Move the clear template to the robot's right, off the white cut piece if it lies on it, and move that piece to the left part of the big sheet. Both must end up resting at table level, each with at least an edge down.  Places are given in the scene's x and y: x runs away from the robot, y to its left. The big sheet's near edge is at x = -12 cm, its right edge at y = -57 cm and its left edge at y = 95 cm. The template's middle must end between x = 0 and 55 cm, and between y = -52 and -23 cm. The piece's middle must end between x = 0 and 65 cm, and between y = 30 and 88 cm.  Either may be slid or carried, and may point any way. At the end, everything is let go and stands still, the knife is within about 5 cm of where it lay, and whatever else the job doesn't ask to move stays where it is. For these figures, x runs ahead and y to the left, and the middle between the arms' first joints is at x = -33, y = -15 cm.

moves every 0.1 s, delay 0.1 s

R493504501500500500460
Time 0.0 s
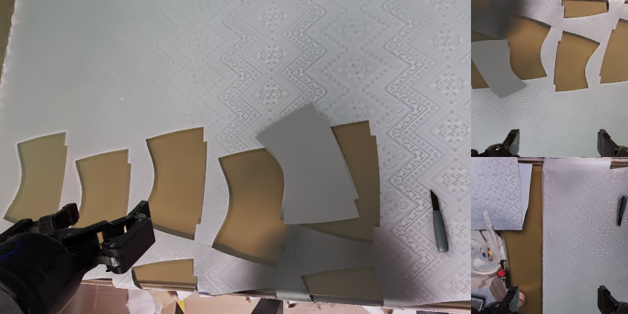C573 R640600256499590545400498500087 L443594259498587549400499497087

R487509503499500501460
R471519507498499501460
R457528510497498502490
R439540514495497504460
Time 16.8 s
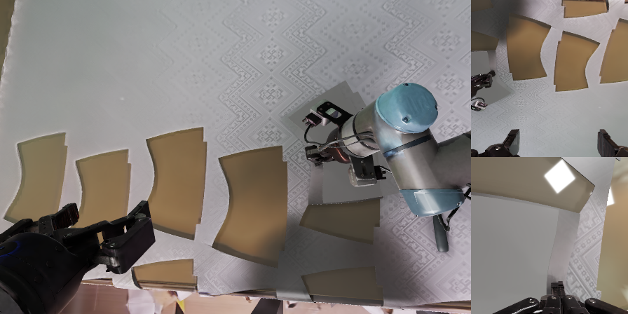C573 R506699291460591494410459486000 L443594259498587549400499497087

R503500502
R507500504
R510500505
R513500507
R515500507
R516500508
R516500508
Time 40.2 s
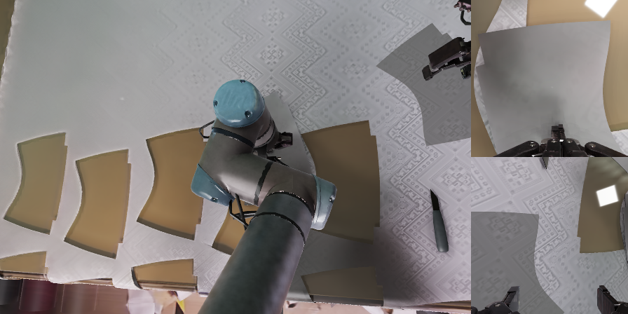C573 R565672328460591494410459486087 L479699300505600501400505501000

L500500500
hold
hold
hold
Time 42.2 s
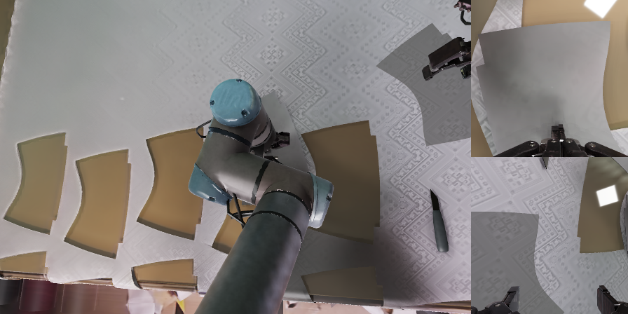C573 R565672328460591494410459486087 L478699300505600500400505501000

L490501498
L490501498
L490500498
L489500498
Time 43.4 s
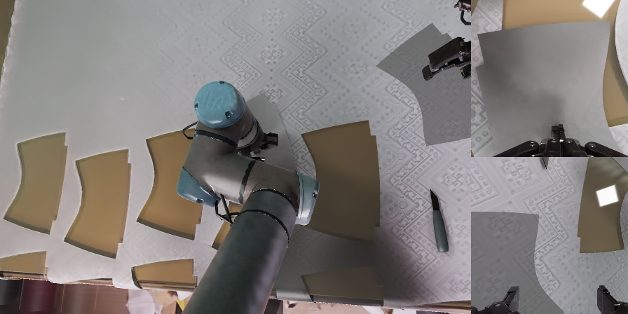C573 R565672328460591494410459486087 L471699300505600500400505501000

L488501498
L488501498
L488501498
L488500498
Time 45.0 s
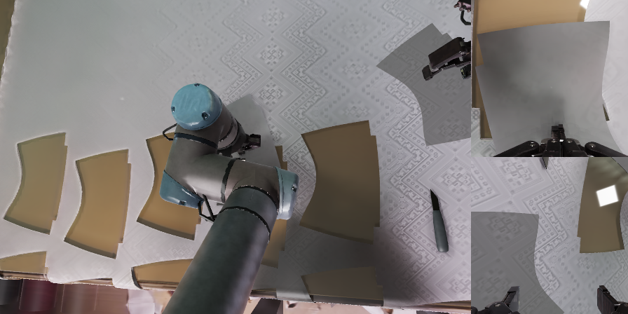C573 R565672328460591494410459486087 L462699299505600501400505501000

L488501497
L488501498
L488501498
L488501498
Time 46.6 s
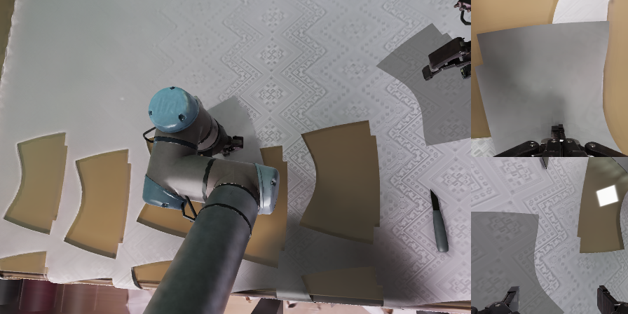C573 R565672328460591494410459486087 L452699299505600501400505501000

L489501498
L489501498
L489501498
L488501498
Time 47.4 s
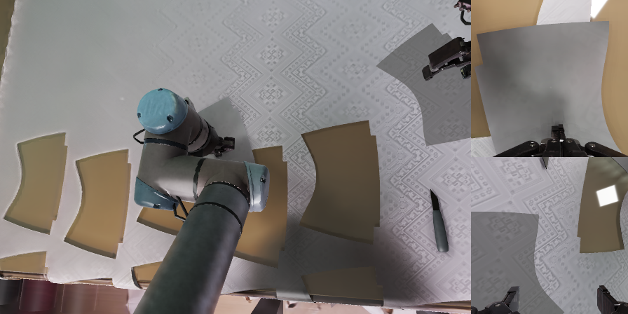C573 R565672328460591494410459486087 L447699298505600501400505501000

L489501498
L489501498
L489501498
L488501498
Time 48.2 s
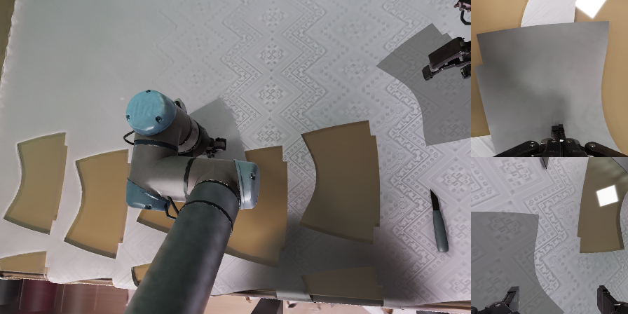C573 R565672328460591494410459486087 L442699298505600501400505501000

L489501498
L489501498
L488501498
L491501499
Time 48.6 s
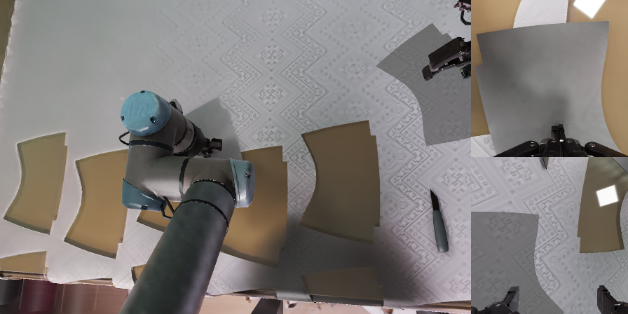C573 R565672328460591494410459486087 L440699298505600501400505501000

L493501499
L496501499
L497501499
L498501499
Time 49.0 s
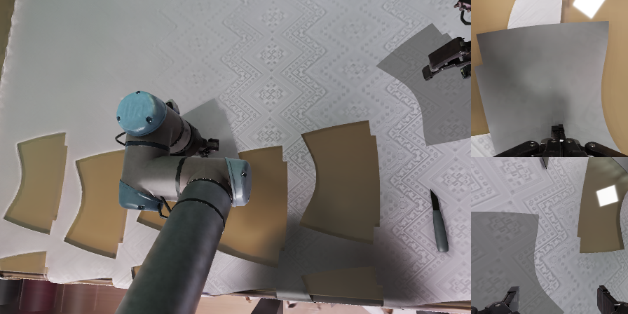C573 R565672328460591494410459486087 L438699298505600501400505501000

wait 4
L499501499
L498501499
L496501499
L495501499
L494501499
L493501498
L492501498
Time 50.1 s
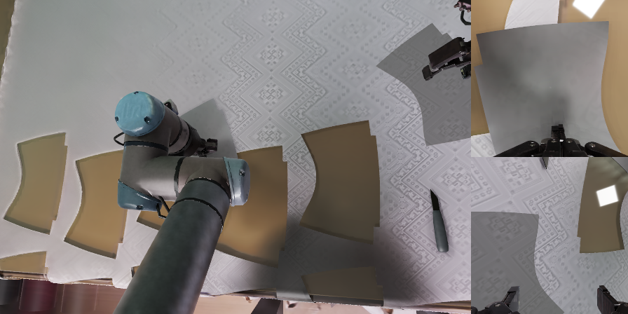C573 R565672328460591494410459486087 L437699298505600501400505501000

L492501498
L491502498
L491502498
L490502498
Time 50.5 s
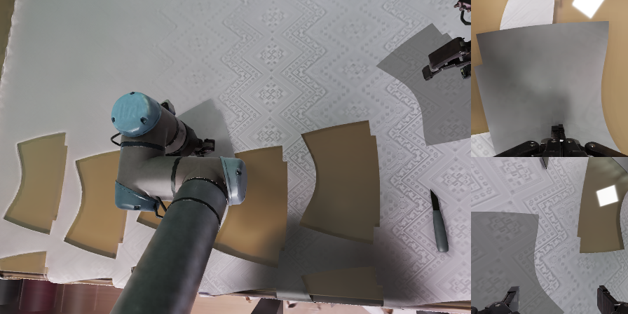C573 R565672328460591494410459486087 L436699298505600501400505501000

L489502498
L489502497
L488502497
L488502497
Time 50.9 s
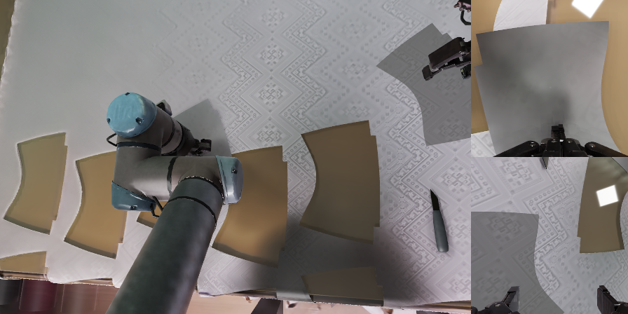C573 R565672328460591494410459486087 L433699298505600501400505501000

L488502497
L488502497
L488502497
L488502497
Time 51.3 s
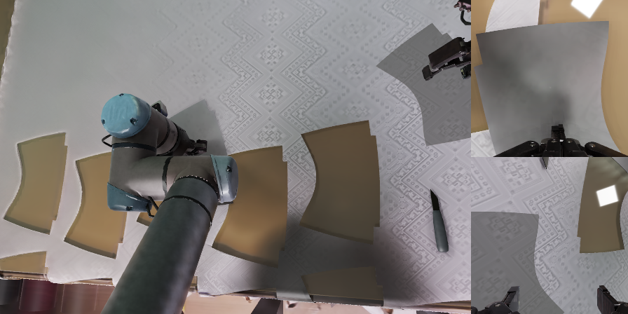C573 R565672328460591494410459486087 L431699297505600501400505501000

L488502497
L488502497
L488502497
L488502497
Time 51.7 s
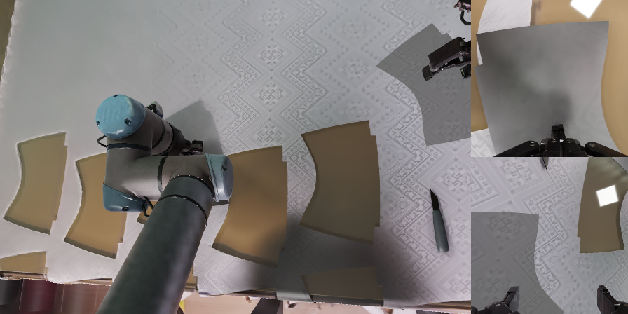C573 R565672328460591494410459486087 L428699297505600501400505501000

L488502497
L488502497
L488502497
L490502498
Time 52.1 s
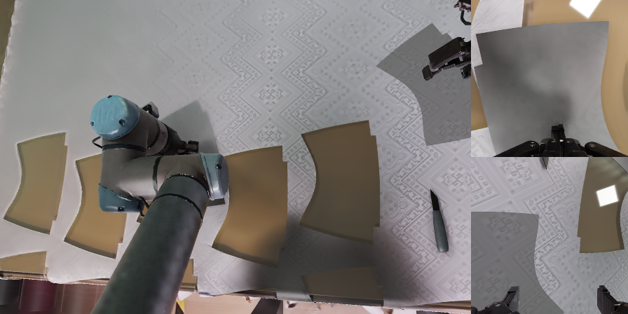C573 R565672328460591494410459486087 L426699297505600501400505501000

L492502498
L495502498
L497502498
L498502498
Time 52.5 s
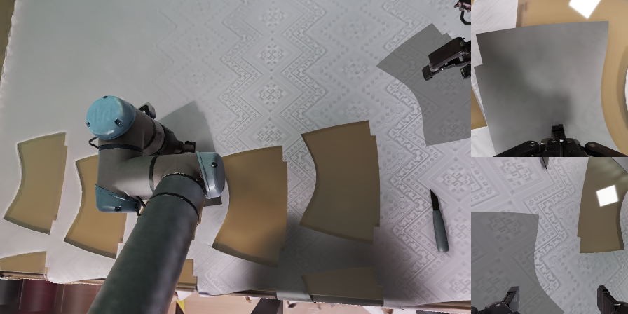C573 R565672328460591494410459486087 L424699297505600501400505501000

L498502498
L498501498
L498501498
L499501498
L499501498
L499501498
L499501498
L499501498
L499501498
L499501498
L499495498
L499489498
L499475497499500501540
L499461497500500501540
L499443495501500503540
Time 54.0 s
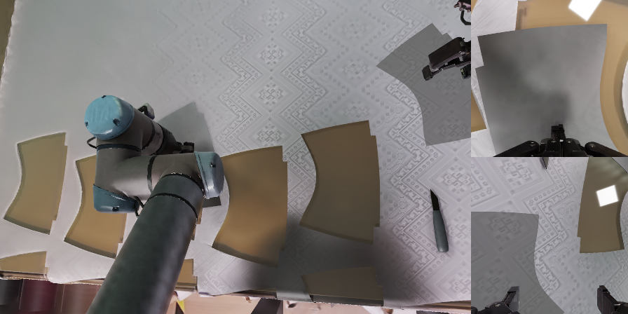C573 R565672328460591494410459486087 L424698296505600500400505501000

L499431492501500504540
L500428489501500504540
L500430488501500504540
L500441489500500503540
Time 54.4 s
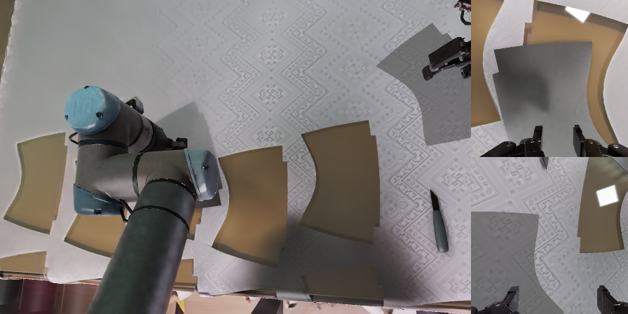C573 R565672328460591494410459486087 L423683294502600500400502501039

L500453490500500502540
L500468493500500501540
L500479496500500500532
L501488498501500500517
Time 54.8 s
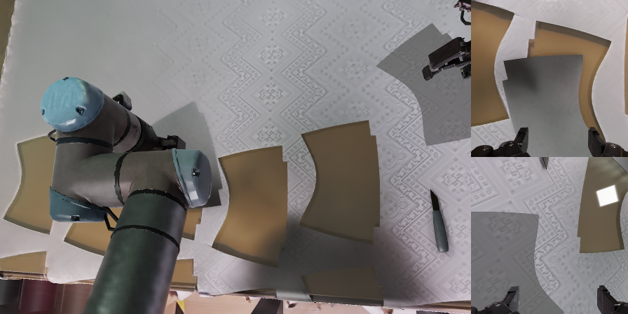C573 R565672328460591494410459486087 L423672291500600500400500501075

L501493500501500500508
L501495500501500500505
L501497500
L501498500
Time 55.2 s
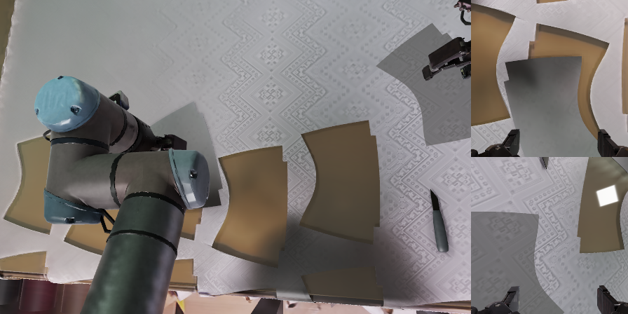C573 R565672328460591494410459486087 L423670291500600500400500501088

hold
hold
hold
hold
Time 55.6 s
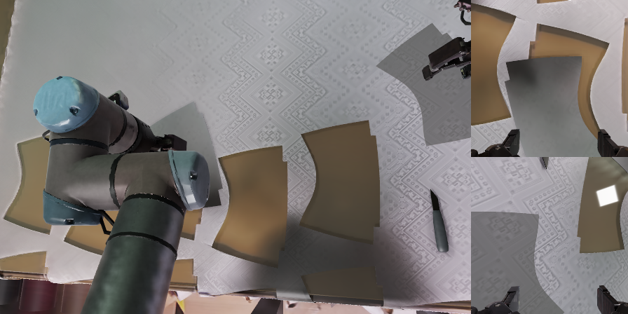C573 R565672328460591494410459486087 L423669291500600500400500501088

hold
hold
hold
hold
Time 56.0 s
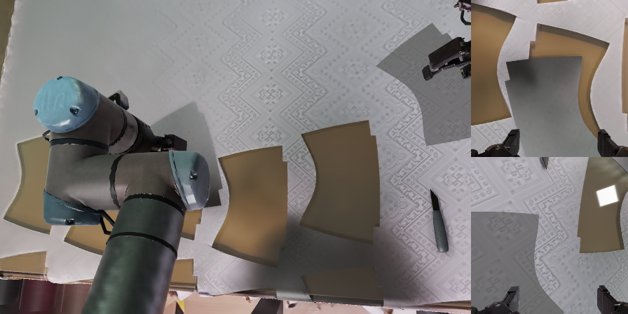C573 R565672328460591494410459486087 L423669291500600501400500501088

hold
hold
hold
hold
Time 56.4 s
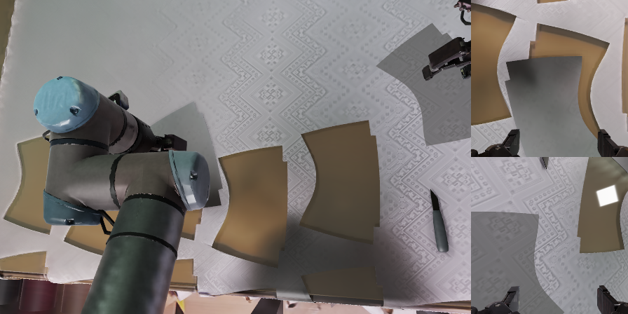C573 R565672328460591494410459486087 L423669291500600501400500501088

hold
hold
hold
hold
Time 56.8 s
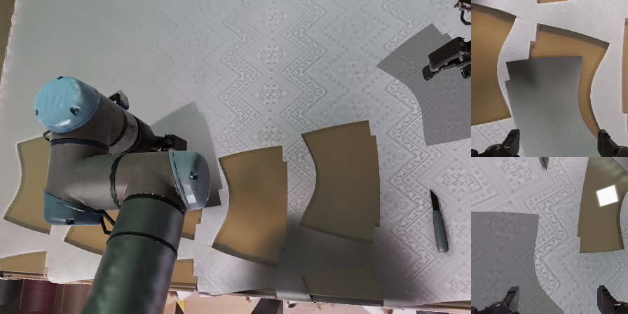C573 R565672328460591494410459486087 L423670291500600500400500501088

done
